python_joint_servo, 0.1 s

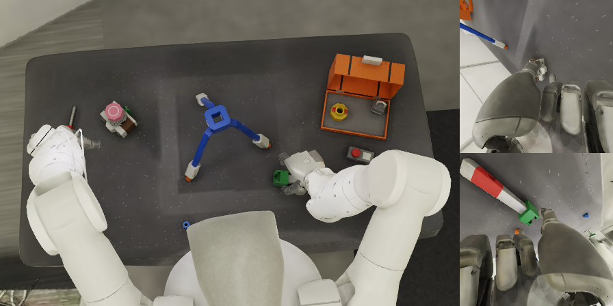R joints 129 -21 -83 124 -48 -44 -23, 361 -159 68, -2 16 -99, -100 8 3, 59, tips -55 -63 199, -51 -131 198, -23 -77 97, -4 -81 91, 15 -88 82. L joints 130 -18 -105 83 27 12 -4, 486 357 127, -8 -52 -85, 39 77 -51, 35, tips -46 75 198, -44 120 197, -21 75 100, -1 76 94, 18 83 84. Camera 75 26 1538, 24 -2 -97, -10 -100 0
right.servo_j([2.248, -0.372, -1.452, 2.162, -0.846, -0.774, -0.402])
right.gripper.move(0.059)
right.move_thumb(-0.055, -0.063, 0.199)
right.move_index(-0.051, -0.131, 0.198)
right.move_middle(-0.023, -0.077, 0.097)
right.move_ring(-0.004, -0.081, 0.091)
right.move_little(0.015, -0.088, 0.082)
left.servo_j([2.274, -0.314, -1.824, 1.454, 0.472, 0.214, -0.076])
left.gripper.move(0.035)
left.move_thumb(-0.046, 0.075, 0.198)
left.move_index(-0.044, 0.120, 0.197)
left.move_middle(-0.021, 0.075, 0.100)
left.move_ring(-0.001, 0.076, 0.094)
left.move_little(0.018, 0.083, 0.084)

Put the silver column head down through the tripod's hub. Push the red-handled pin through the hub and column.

right.gripper.move(0.061)
left.servo_j([2.262, -0.322, -1.833, 1.448, 0.460, 0.173, -0.046])
left.gripper.move(0.038)
left.move_index(-0.044, 0.119, 0.197)
